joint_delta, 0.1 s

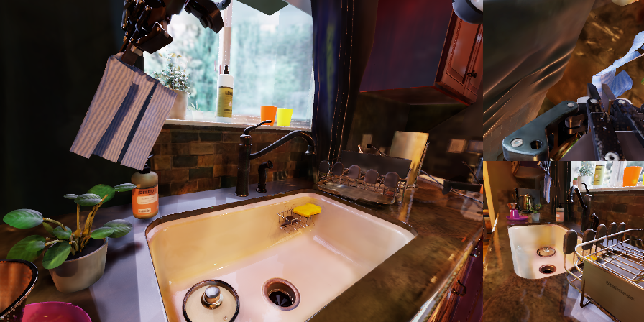R joints 27 22 23 -80 -14 138 -66, 579 581 390, 44 43 -79, -74 -32 -58, 9. Camera 119 609 281, 82 -54 -20, -54 -84 7

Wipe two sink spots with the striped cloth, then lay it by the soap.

R518573507559477598460492
